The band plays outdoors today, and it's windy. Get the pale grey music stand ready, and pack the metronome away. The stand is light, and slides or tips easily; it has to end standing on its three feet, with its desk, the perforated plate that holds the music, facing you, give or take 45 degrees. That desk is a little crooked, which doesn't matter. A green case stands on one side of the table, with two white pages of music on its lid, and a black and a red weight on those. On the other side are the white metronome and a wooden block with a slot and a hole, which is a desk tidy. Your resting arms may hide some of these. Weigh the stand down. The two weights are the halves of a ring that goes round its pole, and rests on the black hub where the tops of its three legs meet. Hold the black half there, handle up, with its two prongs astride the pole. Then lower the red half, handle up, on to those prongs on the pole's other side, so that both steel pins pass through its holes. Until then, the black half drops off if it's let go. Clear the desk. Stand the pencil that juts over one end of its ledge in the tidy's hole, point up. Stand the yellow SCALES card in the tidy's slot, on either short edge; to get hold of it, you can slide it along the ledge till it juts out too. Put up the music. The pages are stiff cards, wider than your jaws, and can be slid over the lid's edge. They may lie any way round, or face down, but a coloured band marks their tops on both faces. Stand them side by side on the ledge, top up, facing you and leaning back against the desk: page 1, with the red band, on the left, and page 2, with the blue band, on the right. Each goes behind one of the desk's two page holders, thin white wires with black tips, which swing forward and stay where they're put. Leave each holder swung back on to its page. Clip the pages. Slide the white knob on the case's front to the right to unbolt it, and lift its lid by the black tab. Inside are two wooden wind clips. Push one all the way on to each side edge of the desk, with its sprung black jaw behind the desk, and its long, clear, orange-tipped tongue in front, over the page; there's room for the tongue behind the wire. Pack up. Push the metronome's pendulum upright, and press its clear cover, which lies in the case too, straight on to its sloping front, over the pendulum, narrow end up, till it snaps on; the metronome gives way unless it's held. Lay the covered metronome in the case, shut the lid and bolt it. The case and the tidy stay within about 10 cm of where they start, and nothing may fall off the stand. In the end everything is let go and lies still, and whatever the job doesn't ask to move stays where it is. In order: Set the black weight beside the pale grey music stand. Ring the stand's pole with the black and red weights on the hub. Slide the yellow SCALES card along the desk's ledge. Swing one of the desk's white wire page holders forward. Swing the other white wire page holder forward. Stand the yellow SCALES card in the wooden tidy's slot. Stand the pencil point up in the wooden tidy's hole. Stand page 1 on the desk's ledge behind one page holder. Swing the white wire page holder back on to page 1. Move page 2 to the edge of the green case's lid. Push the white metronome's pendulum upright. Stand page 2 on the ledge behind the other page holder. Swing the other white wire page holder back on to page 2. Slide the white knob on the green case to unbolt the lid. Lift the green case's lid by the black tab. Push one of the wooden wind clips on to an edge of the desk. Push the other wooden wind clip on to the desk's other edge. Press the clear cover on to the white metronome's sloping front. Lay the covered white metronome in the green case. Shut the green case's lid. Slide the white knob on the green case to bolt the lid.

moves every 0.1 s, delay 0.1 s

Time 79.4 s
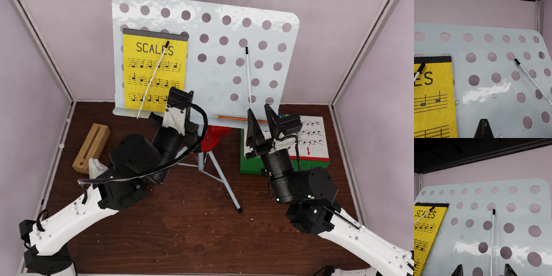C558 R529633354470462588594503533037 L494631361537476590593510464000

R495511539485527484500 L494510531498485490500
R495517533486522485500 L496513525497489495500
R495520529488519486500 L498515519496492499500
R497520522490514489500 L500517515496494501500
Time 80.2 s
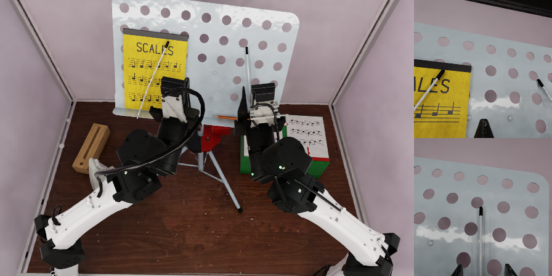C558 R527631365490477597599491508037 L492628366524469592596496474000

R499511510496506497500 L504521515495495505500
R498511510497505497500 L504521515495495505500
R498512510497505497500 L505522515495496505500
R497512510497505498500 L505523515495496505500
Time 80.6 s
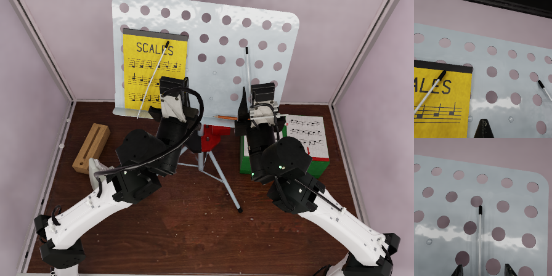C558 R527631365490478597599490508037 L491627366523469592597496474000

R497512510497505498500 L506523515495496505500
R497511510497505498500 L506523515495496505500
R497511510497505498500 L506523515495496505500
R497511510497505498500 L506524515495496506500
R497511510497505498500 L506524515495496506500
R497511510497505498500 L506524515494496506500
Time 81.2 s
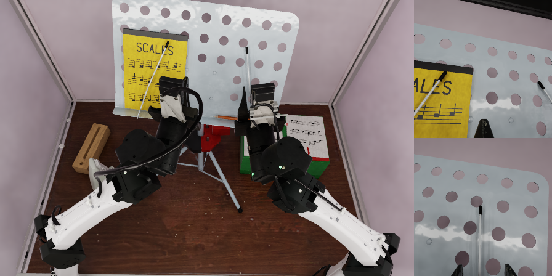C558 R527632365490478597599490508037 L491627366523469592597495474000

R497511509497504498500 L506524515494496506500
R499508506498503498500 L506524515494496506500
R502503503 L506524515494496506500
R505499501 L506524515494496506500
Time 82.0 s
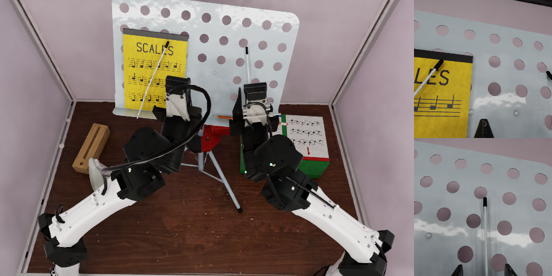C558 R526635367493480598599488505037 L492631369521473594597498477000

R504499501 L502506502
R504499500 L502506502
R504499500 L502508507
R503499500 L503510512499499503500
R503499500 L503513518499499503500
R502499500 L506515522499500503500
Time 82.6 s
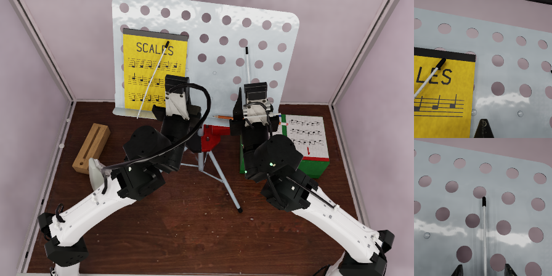C558 R526635367493481598599488504037 L491632371519473594598498479000

R502499500 L507513519499501503500
R502499500 L506508514
R502499500 L505503506500503501500
R503498500 L504501502501503501500
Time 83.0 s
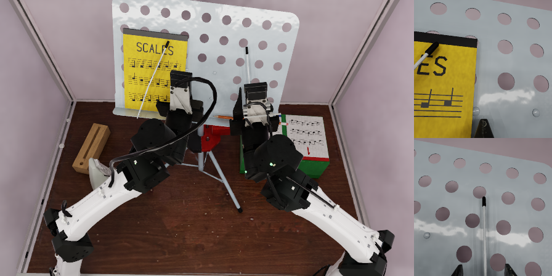C558 R526635367493481598599488504037 L492636377518475595598500481000

R502499500 L500503501499502501500
R502499500 L496505500498502502500
R502498499 L490507499497502502500
R501498499 L483509499495502503500
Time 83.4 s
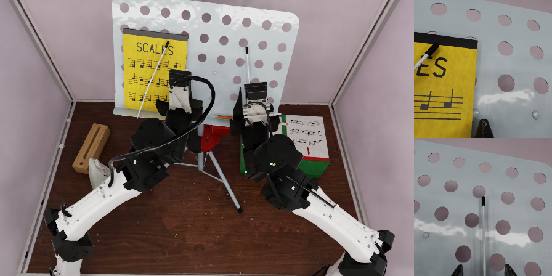C558 R526635367494481598599488504037 L492636377519475595598499480000

R501498499 L477510498494501504500
R502498499 L474510499493500503500
R502498499 L473510498493500503500
R501498499 L473511498493500503500
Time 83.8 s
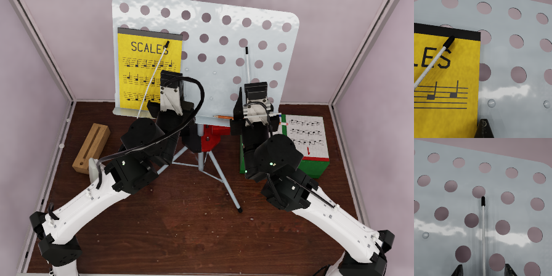C558 R526635367494481598599488504037 L487638376521479596598499478000

R502498499 L473512498492500503500
R501498499 L474512497492500503500
R501498499 L477512498493500503500
R502498499 L480512498494500503500
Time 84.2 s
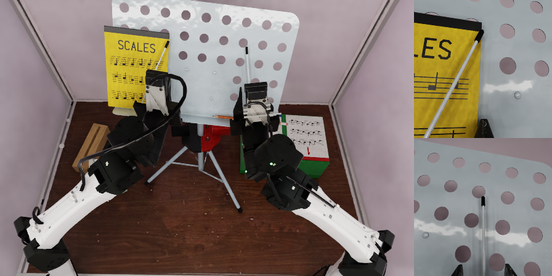C558 R526635367494481598599488504037 L480639375521485597598499479000

R502498499 L487510498495500503500
R501498499 L490507499497499503500
R501498499 L493506500498499502500
R501498499 L494505500498499502500
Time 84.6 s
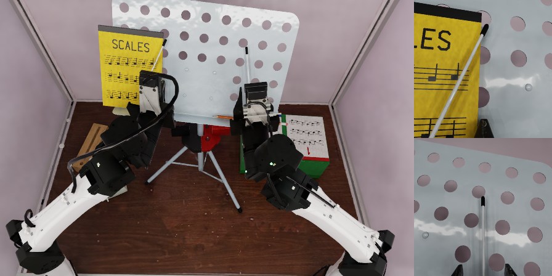C558 R526635367494481598599488504037 L477640375522488597598499478000

R502498499 L495502494
R501498499 L495498487
R501498499 L496493478499499503500
R501498499 L496487469500499504500
L490480464505498511500
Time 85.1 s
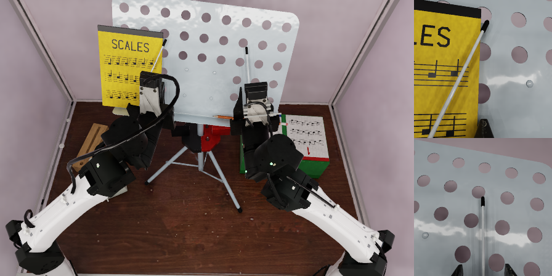C558 R526635367494481598599488504037 L477642374521490597598501479000

L482473462509497517500
L473474471513495525536
L472479481516493530536
L480487494515494530528
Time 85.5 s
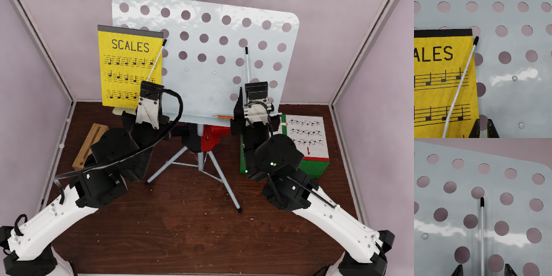C558 R526634367494481598599488504037 L474637365522488597597517481020

L488493503514494528500
L494494504511497520500
L496495501508499512500
L497491495506501506500
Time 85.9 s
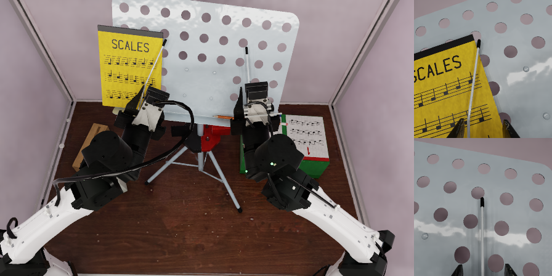C558 R526634367494481598599488504037 L471637366520484597590542488035

L496488493505501501500
L495489493504501500500
L495489493504501499500
L495490493504502499500
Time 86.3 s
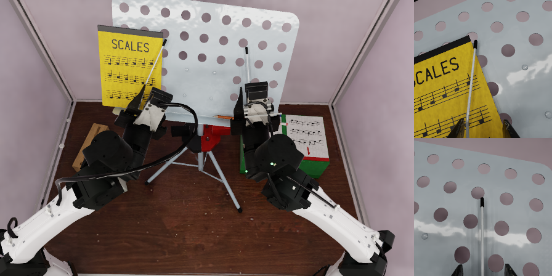C558 R526634367494481598599488504037 L471637367521483596588546489035

L495490493504502499500
L495490493503502499500
L495491494503501499500
L495492494503501499500
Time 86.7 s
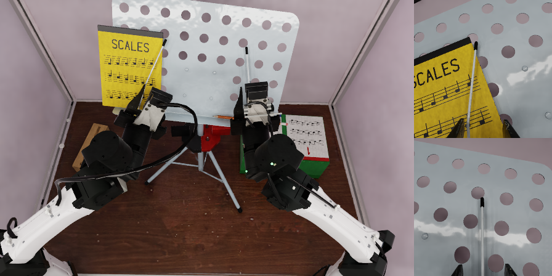C558 R526634367494481598599488504037 L471636366521482596588546489035

L495492494503501499500
L495492494503501499500
L495492494503501499500
L495492494503501499500
L496492494503501499500
L497493496
L500497498
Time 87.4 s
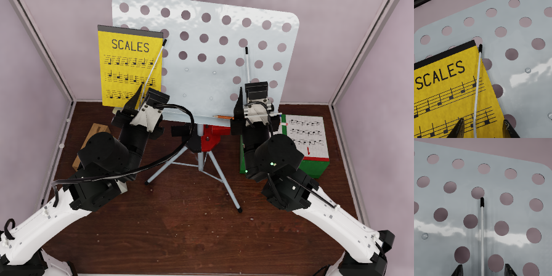C558 R526634367494481598599488504037 L469634365521480596589545490035

L503501500
L503502500
L503503500
L503502500
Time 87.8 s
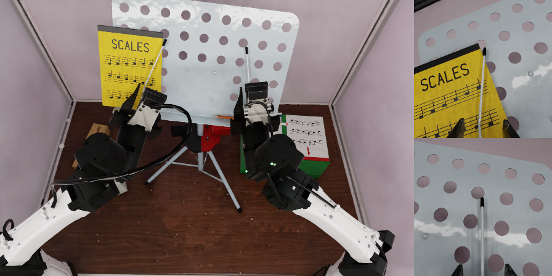C558 R526634367494481598599488504037 L469634365521479596589545490035

L503502500
L503502500
L503502500
R500499504 L503501504
R500497509 L503500508498501501500
R499496516 L503499513
R495497523 L503498519496500501500
R487505526499498497500 L507502523495500502500
R481510525498496496500 L511508526493501503500
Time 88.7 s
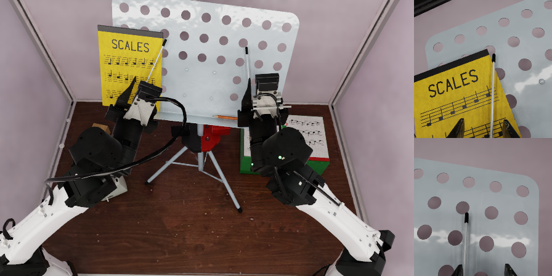C558 R530629369497478598600491501037 L467630367520478595590544492035

R481513518497496496500 L512512524493501504500
R484511512498496498500 L511513521493502504500
R487510508498496499495 L510513515494502503500
R489509507499496500495 L509512510495502502500
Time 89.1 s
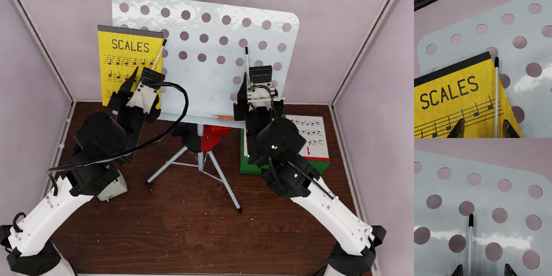C558 R529630373496480598599488501037 L468629373519481596589545491035

R489509507499497500495 L508512507496501502500
R490508507499497500495 L508511506496501501500
R490508506499497500495 L507510506497501501500
R490508506499497500495 L507509506497501501500
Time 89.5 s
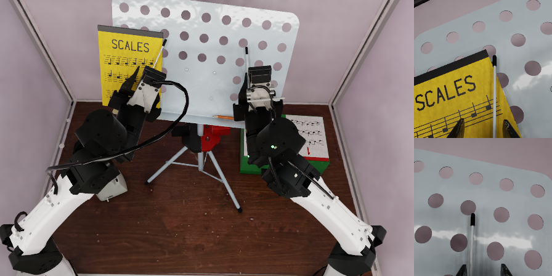C558 R528630373496480598599487502030 L469630373520482596589545490035

R490508506499497500495 L507509506497500501500
R491507506499497500495 L507509506497500501500
R491507506499497500495 L506509506497500501500
R491507506499498501495 L506509506497500501500
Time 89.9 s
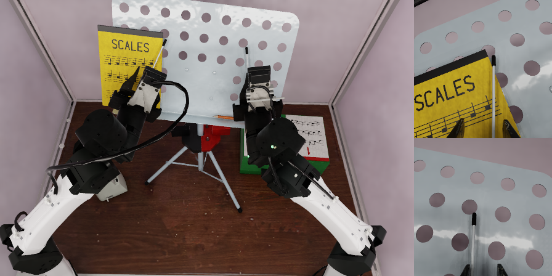C558 R528630373495480598599487503023 L469630373521482596588545489035

R492507506500498501495 L506509506497500501500
R493507506500499501495 L506509506497500501500
R493507506500499501495 L506509506497500501500
R494507506499499501495 L506509506497500501500
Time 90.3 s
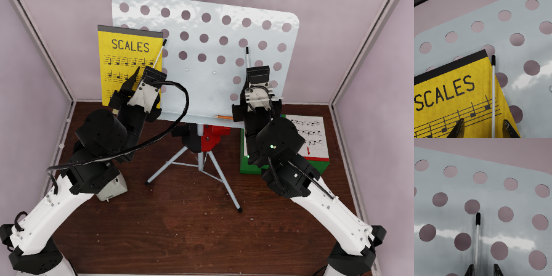C558 R527630373494480598599487504017 L469630373521482596588546489035

R494507506499499501495 L506508506
R495507506499500501495 L504506504
R495507506499500501495 L501503502
R495507506499500502495
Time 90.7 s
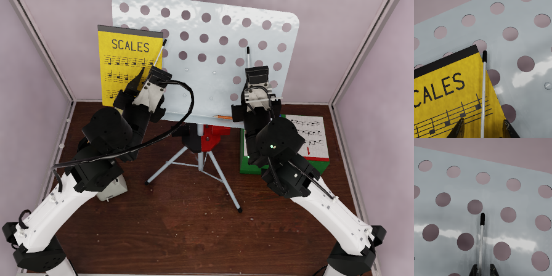C558 R526630373492480598599486505010 L471632375521485597588547488035

R496506506499500502495 L498498499
R498506506499501502495 L498498499
R498506506 L498498499
R498506506 L498498499
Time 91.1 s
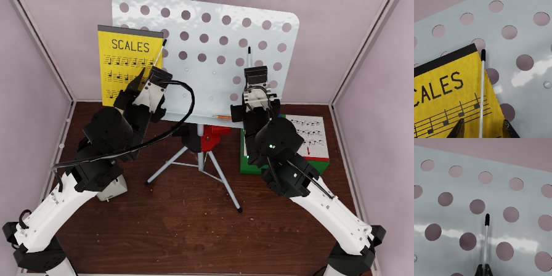C558 R526631374491480598599486506003 L471632375521485597588547488035

R498506506 L498498499
R498506506499501501509 L498498499
R498503502502501501500 L498498499500500499495
R498501497504501501500 L498498499500500499495
R498497490507502502500 L498496496503500497495
R498493482510501501500 L497494492505501495495
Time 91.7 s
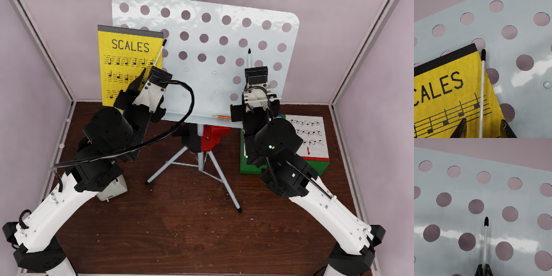C558 R526631374493478597599488505003 L471632375521485597588546488031

R500491476512501500500 L497492486508502493495
R500490472513501500500 L495485479512503491495
R501491470513502499500 L493477473516503490495
R502494471512503499500 L495473469518503491495
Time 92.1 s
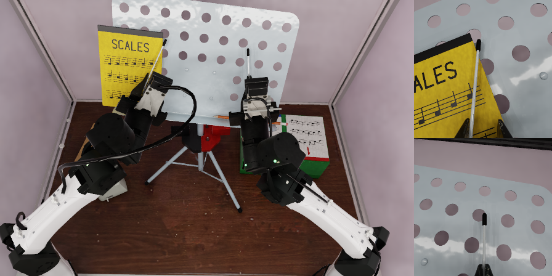C558 R525628368492467594599489504003 L471636375521483596589544489024

R503496474510504498500 L498474467520502493495
R503498478509504498500 L500478468520502496495
R503500485505504498500 L500483472518500498495
R503501491503503499500 L499483475516500499495
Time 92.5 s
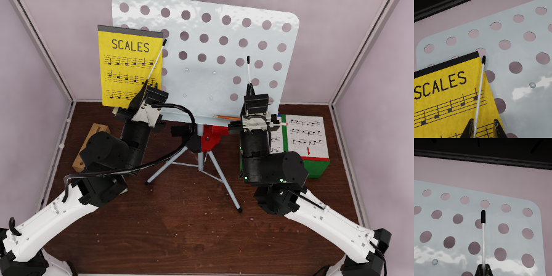C558 R525626361493456590599487502003 L472633367522467592591542493016

R503502495 L497483480513500499495
R502503496 L495485484509500499495
R502503496500501500526 L495487487507501499495
R502503497500501500526 L497491489505501500495
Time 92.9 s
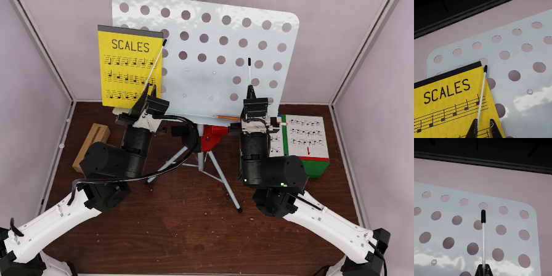C558 R525626360494456589599487500006 L472631365521460589591541497010

R500503497500500500518 L499494490504501501495
R499503497 L500496491503501501495
R498503497 L501497492502502502500
R497503496 L501498492502502502500
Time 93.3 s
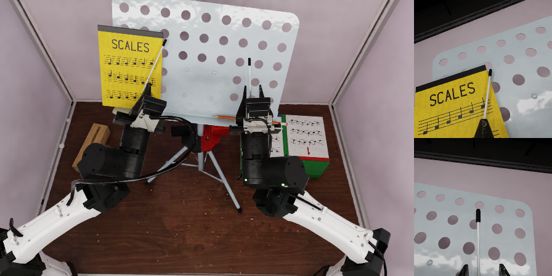C558 R526626360496456590599488498027 L471629364520458589591540498000

R497503496 L501498492502502502500
R497503497 L501498492502502502500
R497507489 L501498492502502502528
R498511481 L501498492502502502528
R498515474 L499502486502501501522
R500514471 L497506480
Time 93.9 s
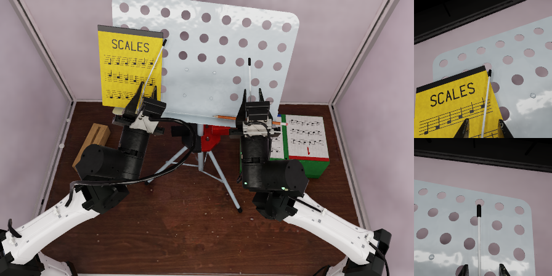C558 R526628358496456590599487498027 L471629363522458588591541497026

R501508479 L495509476
R502504487 L492509476
R500502494 L490504485500497498500
R498504496 L491502494500497498500
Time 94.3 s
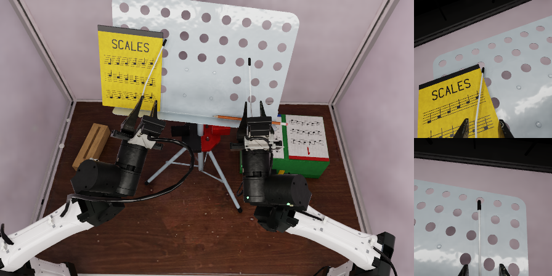C558 R527629353497456590599489498027 L471632354526457586590543495027

R496505496 L493500501499496498500
R495505497500499497500 L497503504499497499500
R495505497500499497500 L498504504498497500500
R495505497500498497500 L499504504498497500500
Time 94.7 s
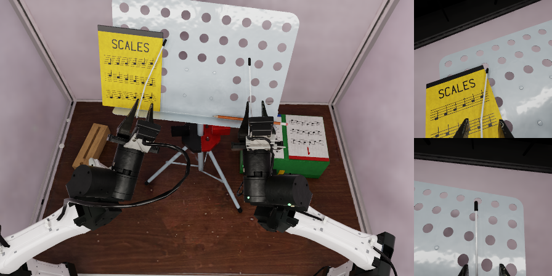C558 R527629353497456590599489498027 L469631354525456586591542496027

R495505497500498497500 L499504504498497500500
R494505497500498497500 L499504504498497500500
R494506497500498497500 L499504504
R494506497500498497500 L499504504
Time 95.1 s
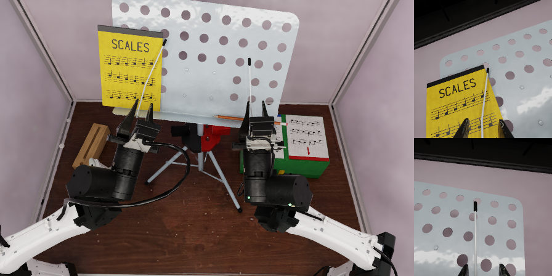C558 R527629352497456590599489497027 L469632354524456587591542496027

R494506497500498497500 L500504503
R494506497500498497500 L501503503
R494506497500498497500 L501503503
R494505497500498498500 L501503503
